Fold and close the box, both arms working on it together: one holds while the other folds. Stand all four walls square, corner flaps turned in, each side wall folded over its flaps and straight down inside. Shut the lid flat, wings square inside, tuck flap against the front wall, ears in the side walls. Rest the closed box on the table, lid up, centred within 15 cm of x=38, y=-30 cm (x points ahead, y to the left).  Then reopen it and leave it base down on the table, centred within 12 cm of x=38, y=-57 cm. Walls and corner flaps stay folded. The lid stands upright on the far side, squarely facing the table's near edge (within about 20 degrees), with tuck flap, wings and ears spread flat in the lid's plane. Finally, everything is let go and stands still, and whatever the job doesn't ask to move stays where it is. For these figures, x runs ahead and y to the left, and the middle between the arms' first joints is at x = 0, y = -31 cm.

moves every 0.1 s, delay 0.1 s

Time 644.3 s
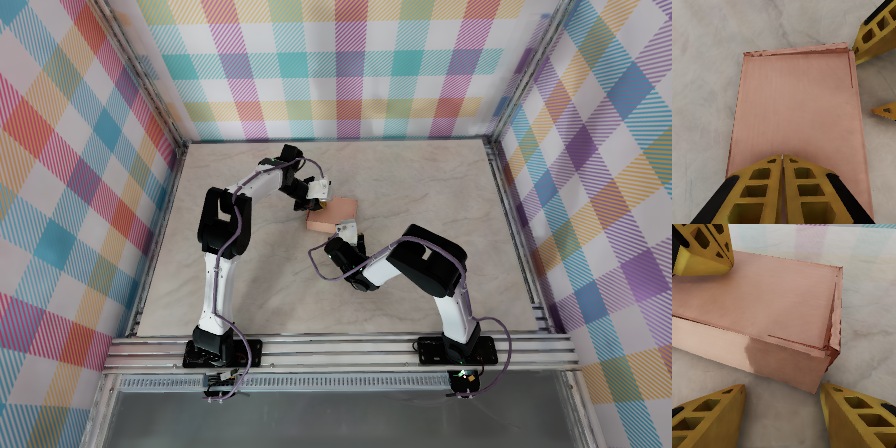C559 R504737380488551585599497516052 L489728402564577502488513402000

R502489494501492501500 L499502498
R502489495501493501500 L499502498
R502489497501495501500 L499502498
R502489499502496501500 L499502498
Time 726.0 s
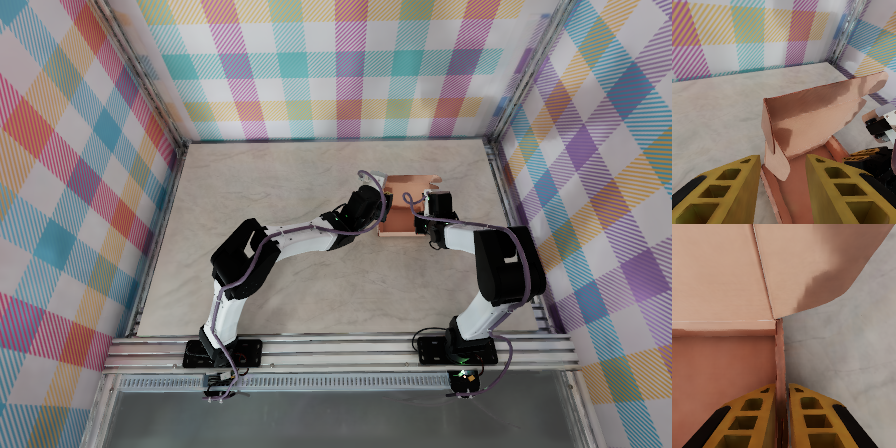C559 R568733394500576565600499501006 L530699399545539580589484458032

L499510513
L499517505
L497517502
L494517503
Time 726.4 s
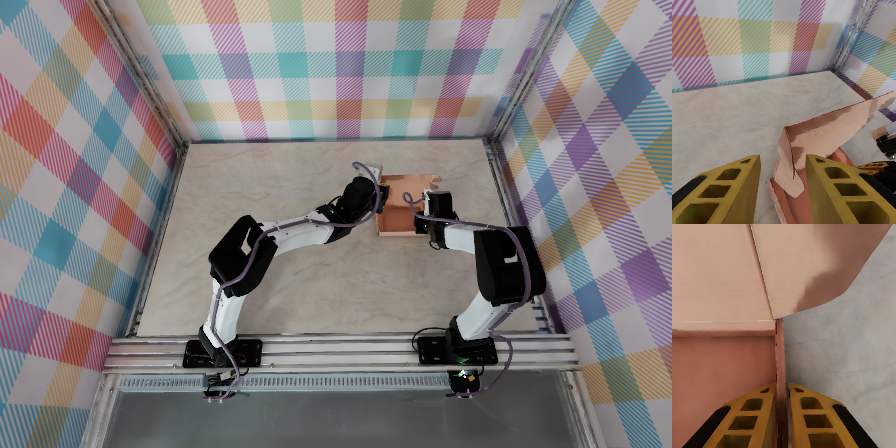C559 R568733394500576565600499501006 L529698402546538580589483457032

R500502499 L492517503
R501502499 L493512503
R501502499 L494507503
R500502498 L495504503
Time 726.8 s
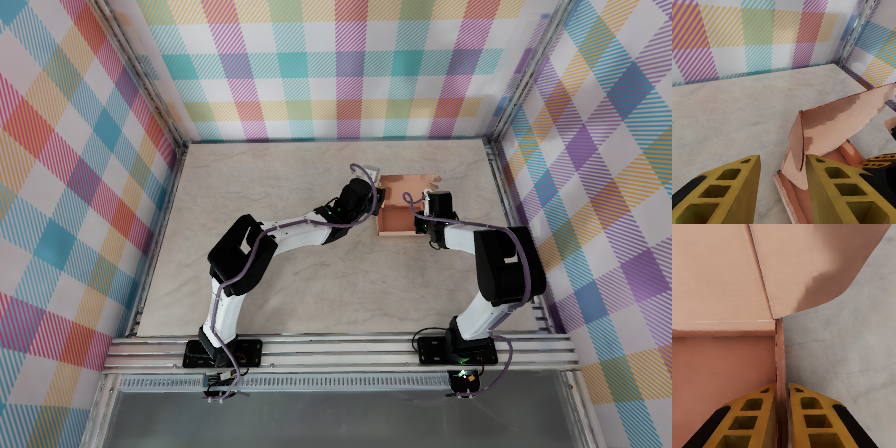C559 R568733394500575566600499501006 L526702402546541579589484457032

R501502498 L494501504
R501501499 L493499505
L493497506
L493496507
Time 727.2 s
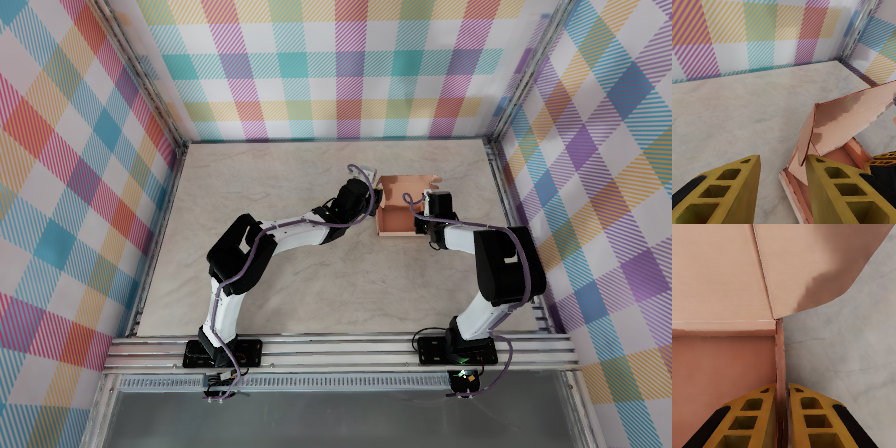C559 R568733394500576565600499501006 L524703403545541579589485457032

L495496507
L495497507
L495498506
L497498507
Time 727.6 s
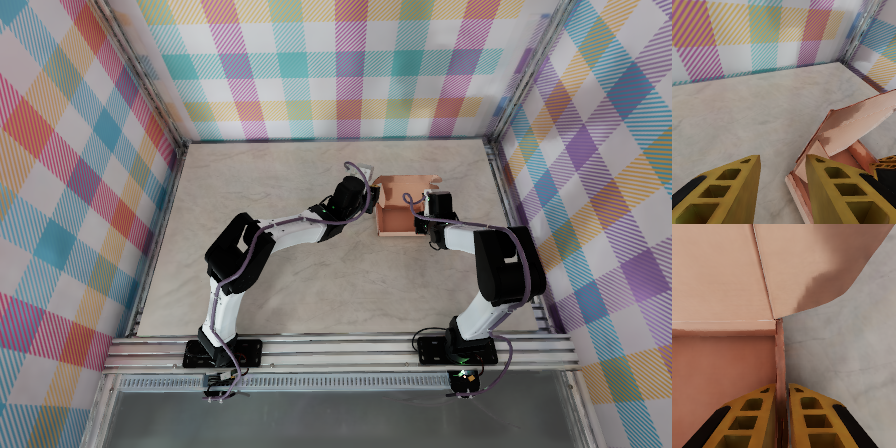C559 R568733394500576565600499501006 L523703405545541579589484457032

L498498508
L499498509
L500498510
L501498508
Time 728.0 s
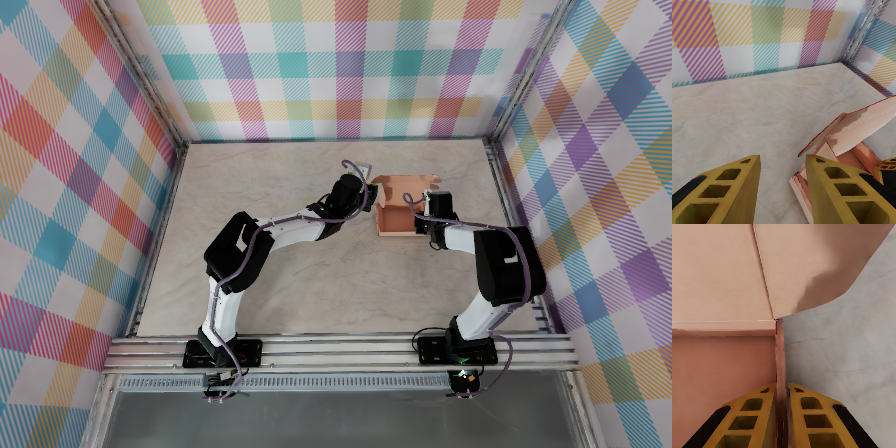C559 R568733394500576565600499501006 L521703406545541579589484457032

L502498507
L503498506
L503498506
L503498506
L503498506
L503498506
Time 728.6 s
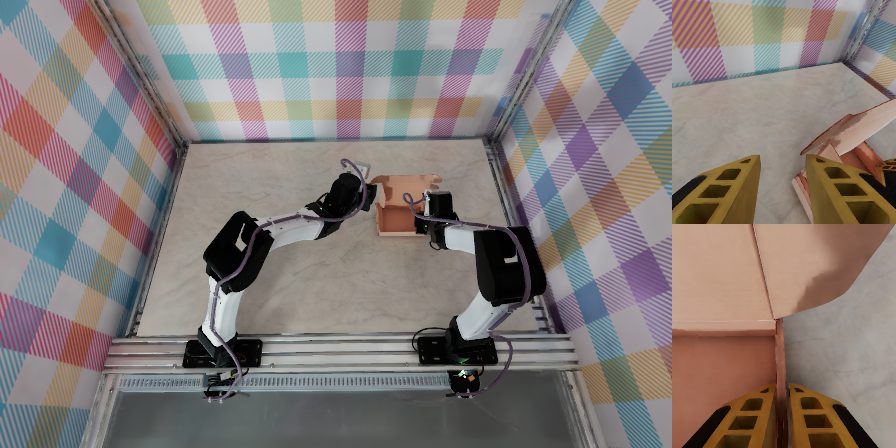C559 R568733394500576565600499501006 L521702407546541579589484457032

L503499505
L503503503
L502507501
L501509500
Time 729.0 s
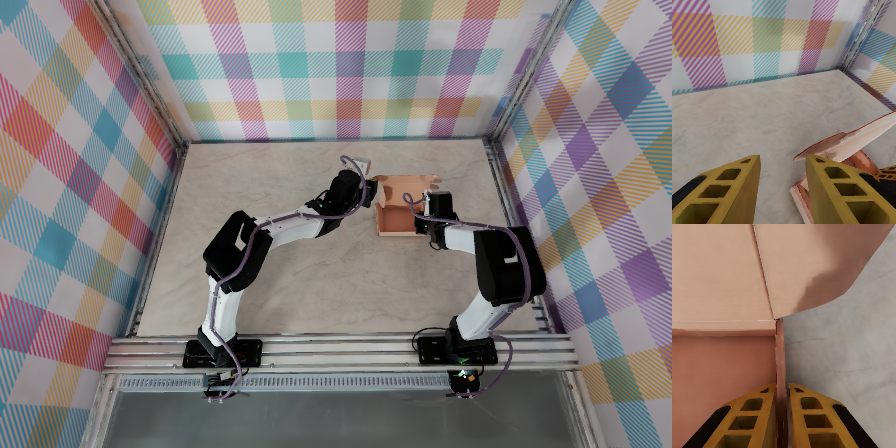C559 R568733394500576565600499501006 L522700408546539580589483457032

L501509500
L500506500
L500503499
hold
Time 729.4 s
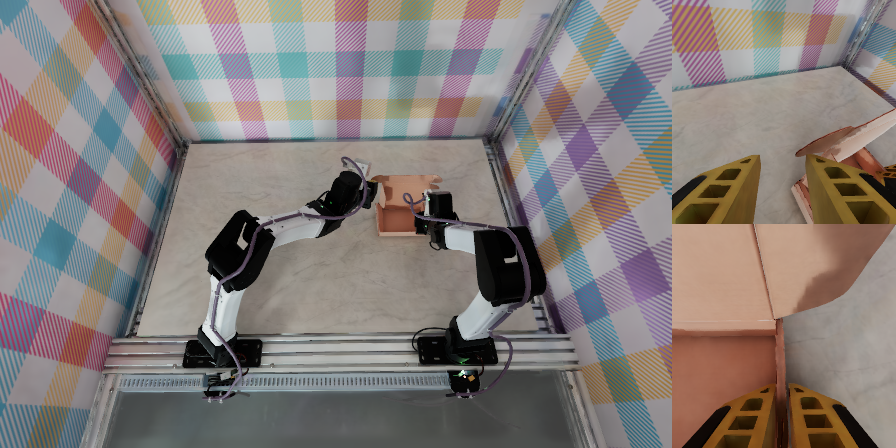C559 R568733394500576565600499501006 L522702408546540579589484457032

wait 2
L501502485
L502505471
L506514461
L512516455
L514506460502498497500
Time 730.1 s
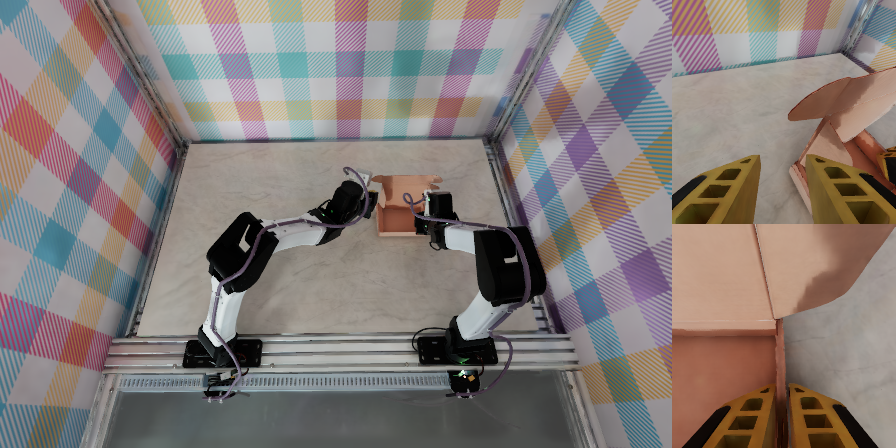C559 R568733394500576565600499501006 L524711399547545576588486454032

L518503474503496495500
L521508486503495495500
L521515493502494496500
L518523501500495498500
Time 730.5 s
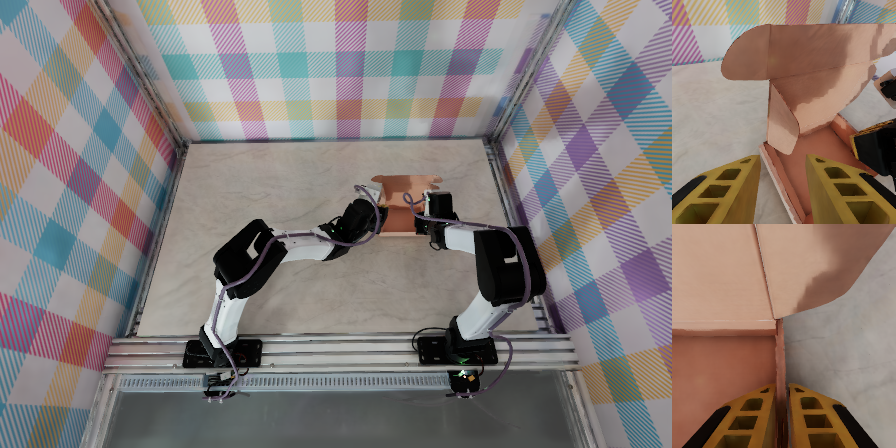C559 R568733394500576565600499501006 L530712393548541577587485453032

L513521507500496499500
L506509514501496498500
L502501517502496497500
L499498517501496497500
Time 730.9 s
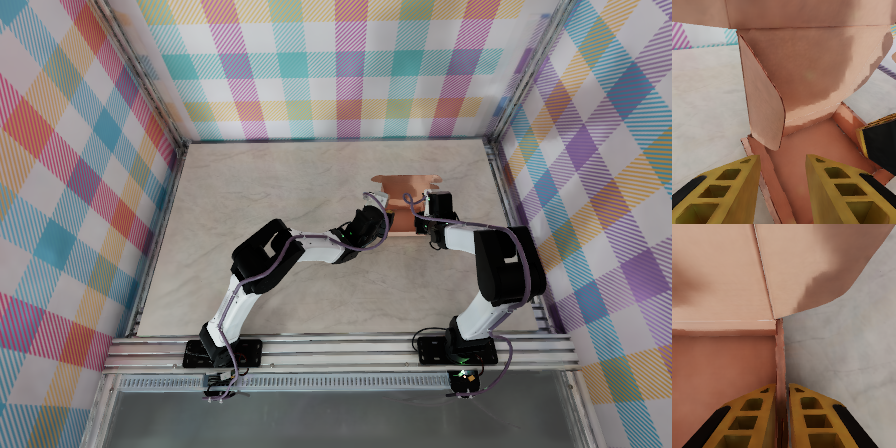C559 R568733394500576565600499501006 L536720395548541578588485454032

L496499520501497498500
L491501515500497499500
L488503509
L487504503
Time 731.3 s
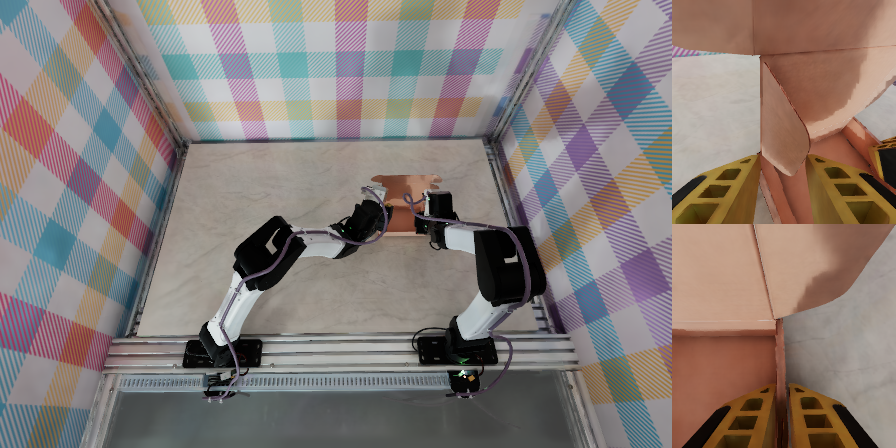C559 R568733394500576565600499501006 L534719400546540580589484457032

L486504500
L484506498
L483504496
L484499496
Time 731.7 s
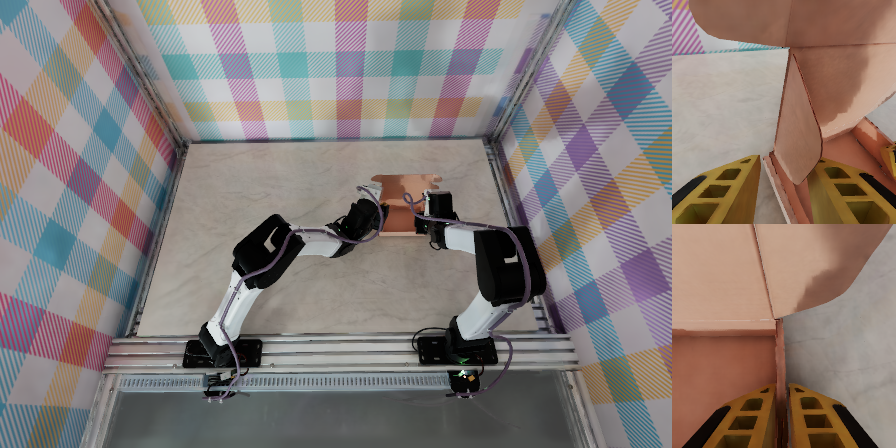C559 R568733394500576565600499501006 L530722401545541580589484458032

L486494496
L486489498
L487485500
L487482501502500497500
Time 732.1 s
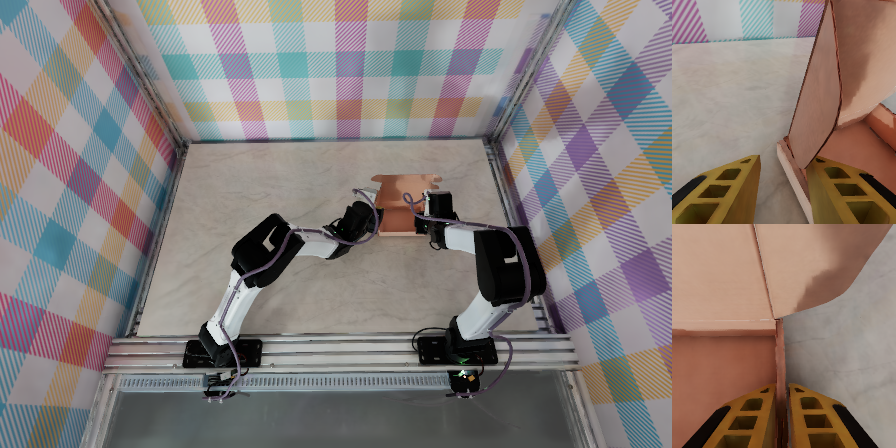C559 R568733394500576565600499501006 L527725401544543579589485458032

L487480501502500497500
L488480502502500497500
L489481503502500498500
L490482504502501498500
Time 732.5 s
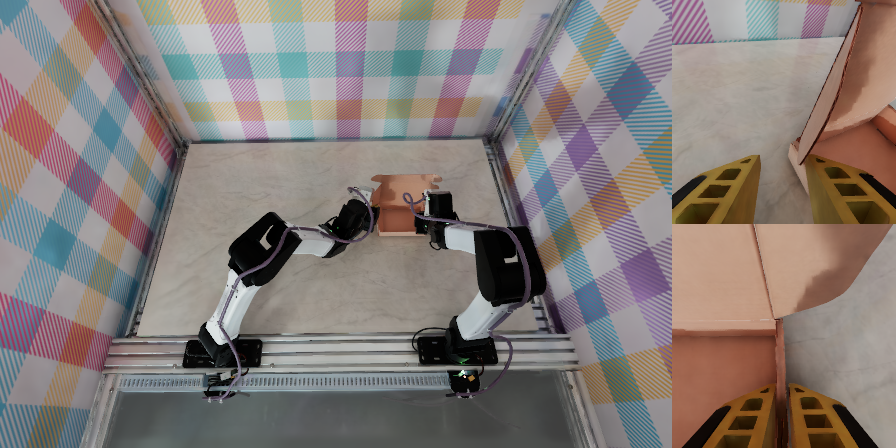C559 R568733394500576565600499501006 L524725403544542579589484458032

L490483504
L492483504
L494483505
L496483505
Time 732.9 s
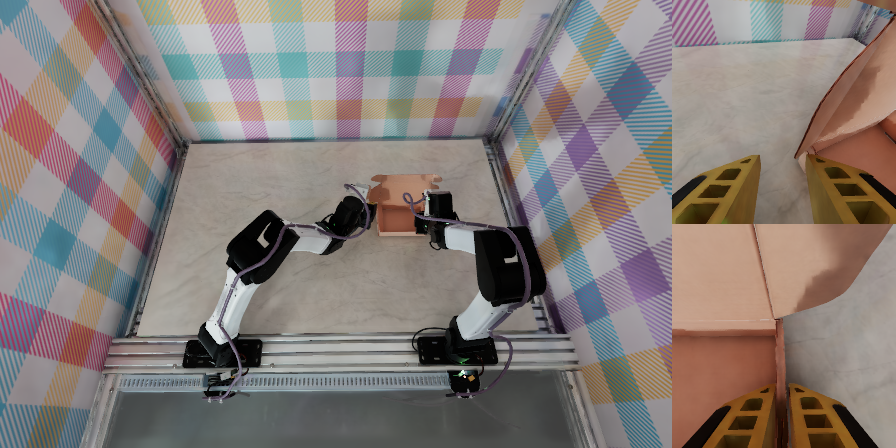C559 R568733394500576565600499501006 L522725405545543579589484458032

L497482506
L498482505502500498500
L499482504502500498500
L500483502502500498500
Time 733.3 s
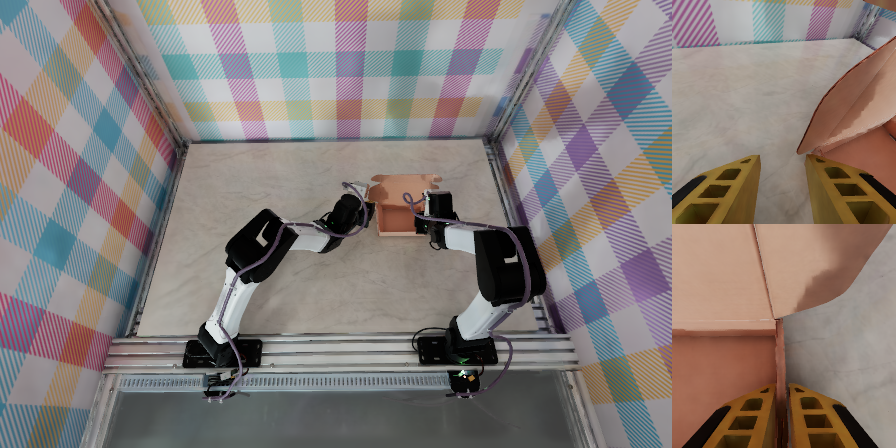C559 R568733394500576565600499501006 L522725406545542579589484458032

L500483501
L500483502
L500483502
L500484502
L500484501
L500486501
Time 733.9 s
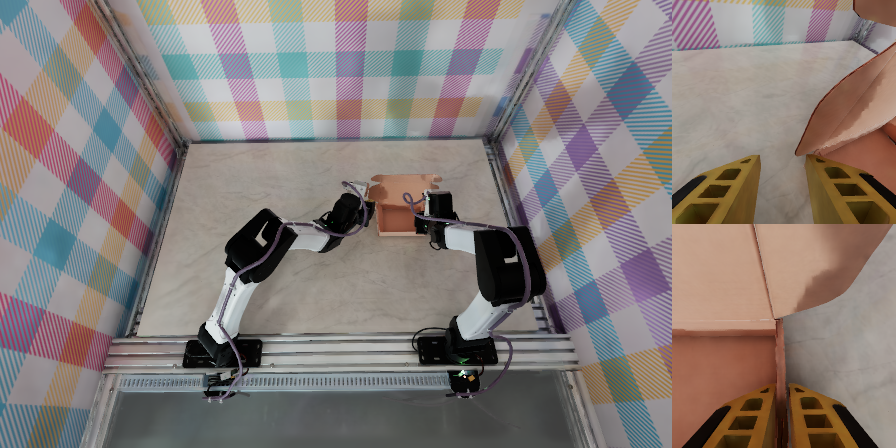C559 R568733394500576565600499501006 L522723406545542579589484457032

L500492500
hold
L499506499
L499507499
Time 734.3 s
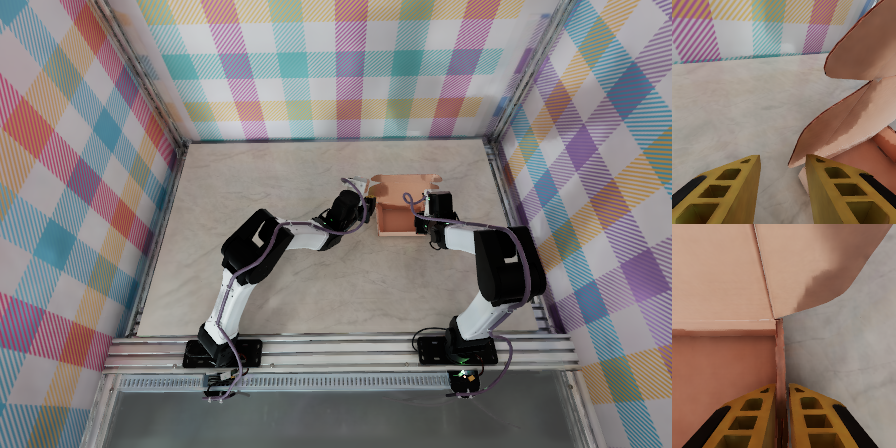C559 R568733394500576565600499501006 L522719407546539580589483457032

L499506499
L499506499
L499505499
L499504499
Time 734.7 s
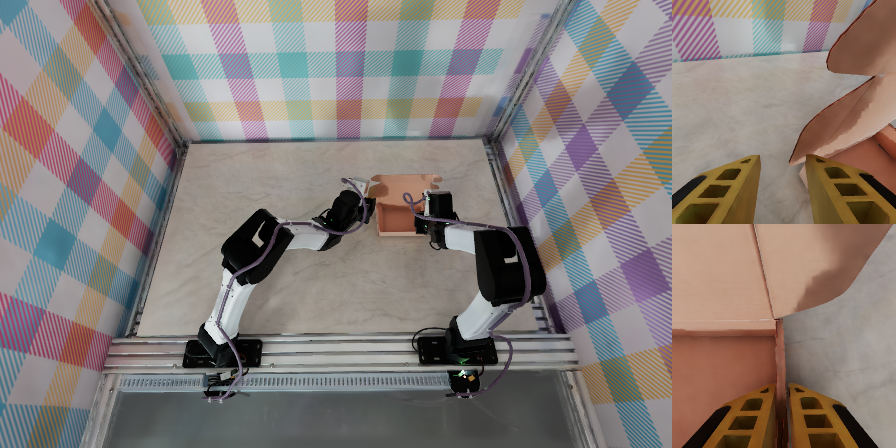C559 R568733394500576565600499501006 L522719407546540579589483457032

L499504499
L499504499
L499504500
L499504499
L499504500
L499504499
L499504499
L499504499
L499502492
L498501484
L497500476500499501500
L499492472
L509482466502499498500
L517478460502500498500
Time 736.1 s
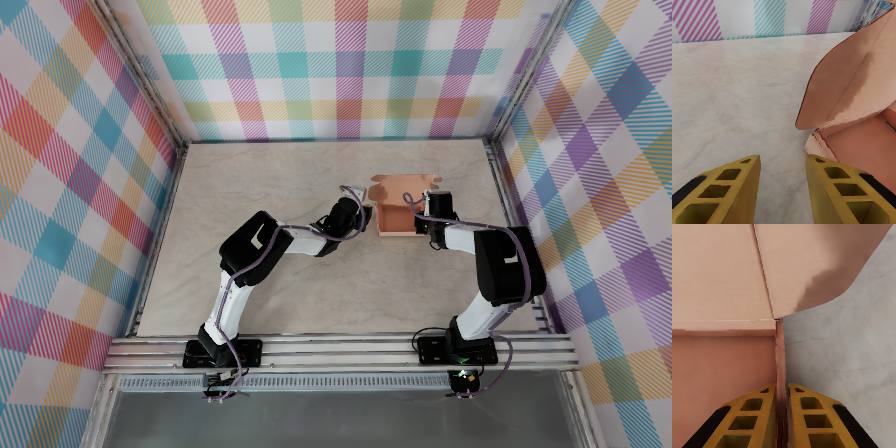C559 R568733394500576565600499501006 L520724399545545578589486457032

L517481463501499499500
L515488461499499501500
L511495460497498502500
L507498462497497503500
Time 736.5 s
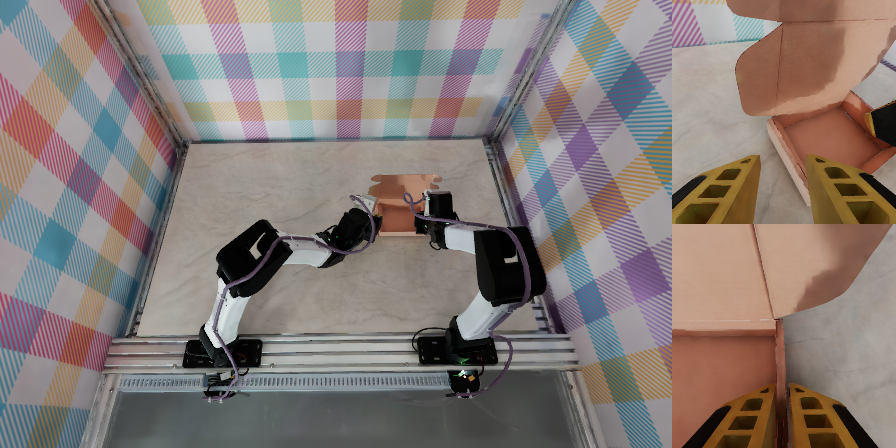C559 R568733394500576565600499501006 L526720389547544576587487453032

L512502465495498503500
L517504469494499503500
L521506472492500504495
L525503475492500503495
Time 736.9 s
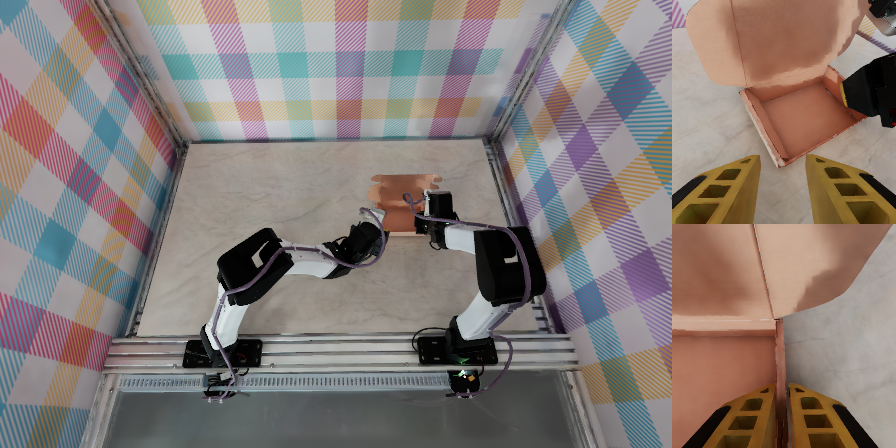C559 R568733394500576565600499501006 L531722379547550573587489452032

L521501482494499502500
L514511488496498502500
L509522492497497503500
L510527495498496503495
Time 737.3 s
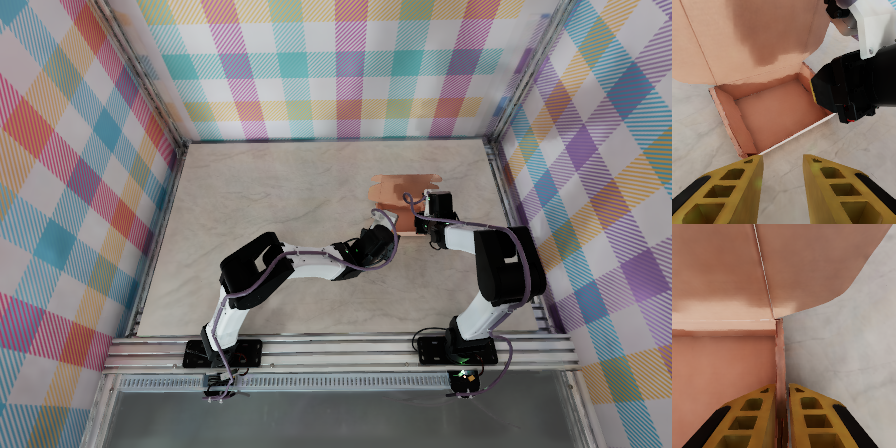C559 R568733394500576565600499501006 L538720374549553569586487450028

L512525495498497502495
L512518495
L509513498
L508511500
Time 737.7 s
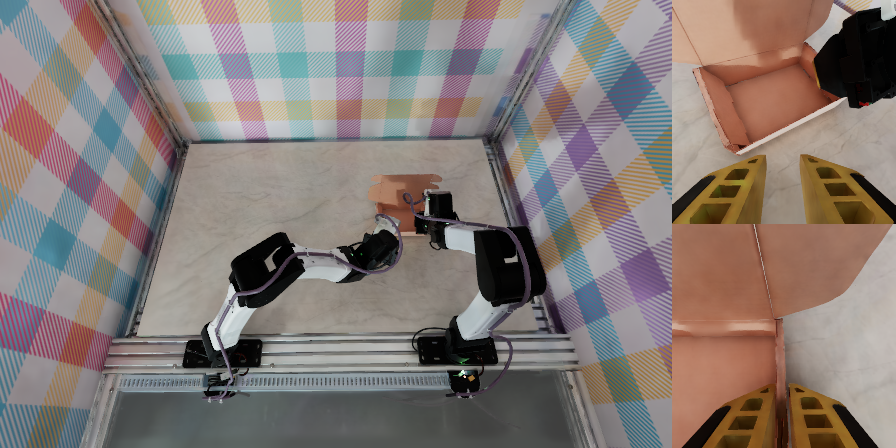C559 R568733394500576565600499501006 L539727373547556568586488451024

L507511501501497499500
L507511502501497499500
L508510503501497498500
L509507504501497498500
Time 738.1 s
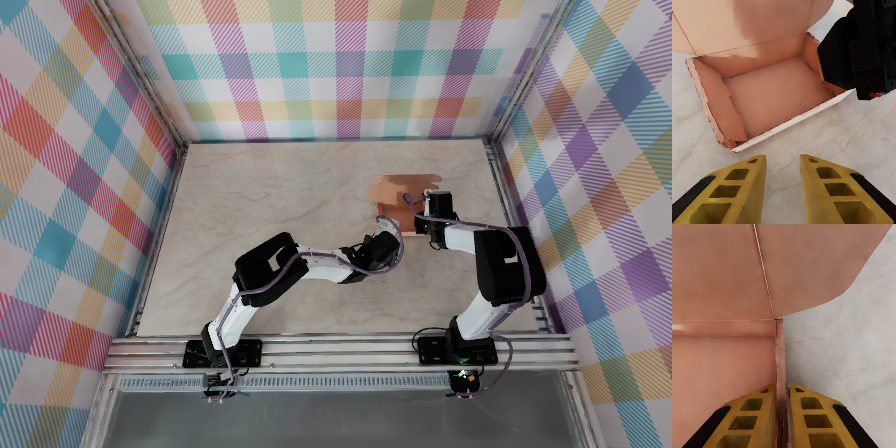C559 R568733394500576565600499501006 L539730373546557568586489451024

L508503504502497497500
L507501503502497497500
L506501502502497497500
L506502501502497498500
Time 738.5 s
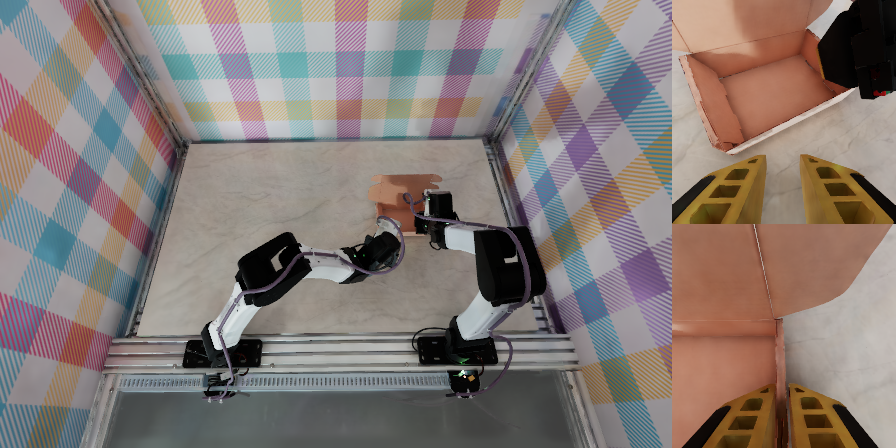C559 R568733394500576565600499501006 L540730374546557568586489451024

L506502502501497498500
L505502501501498498500
L504500499
L503499498
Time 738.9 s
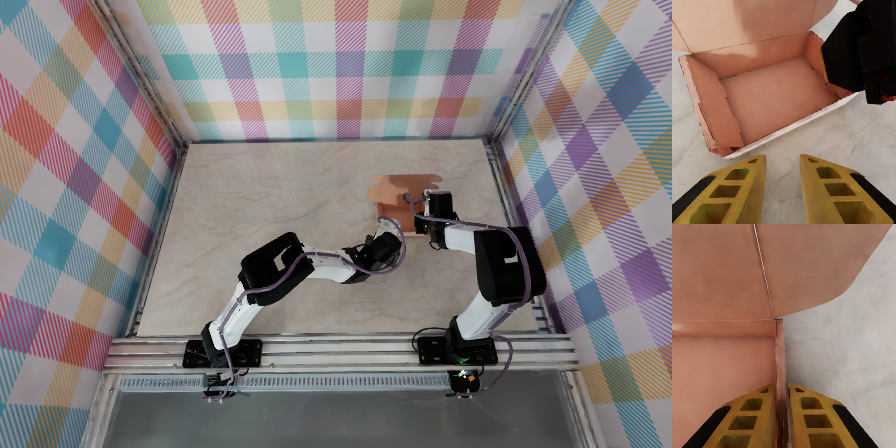C559 R568733394500576565600499501006 L541731375545556570587488453024

L502499498
hold
hold
hold
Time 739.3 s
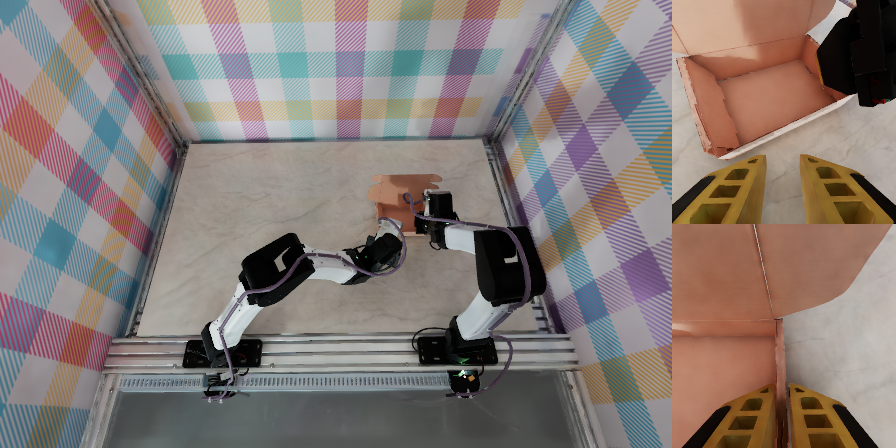C559 R568733394500576565600499501006 L542731374546555570587487453024

hold
L502502503
L504504505500499501500
L506504507
L503503506
L500502505
L497503505
